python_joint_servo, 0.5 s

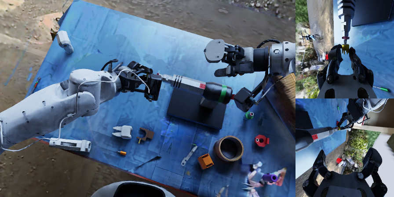R joints 22 -54 -34 -54 -94 5 -73, 542 -128 280, -1 90 -45, 0 45 90, 119. L joints 27 -52 -25 -98 78 -30 -32, 539 47 153, 58 -52 -63, -72 3 -69, 21. Camera 232 -15 857, 30 5 -95, 17 -98 0
right.servo_j([0.389, -0.949, -0.585, -0.942, -1.632, 0.090, -1.268])
right.gripper.move(0.119)
left.servo_j([0.478, -0.908, -0.428, -1.713, 1.358, -0.515, -0.567])
left.gripper.move(0.021)

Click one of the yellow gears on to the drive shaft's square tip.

right.gripper.move(0.120)
left.servo_j([0.482, -0.871, -0.429, -1.726, 1.360, -0.516, -0.540])
left.gripper.move(0.000)
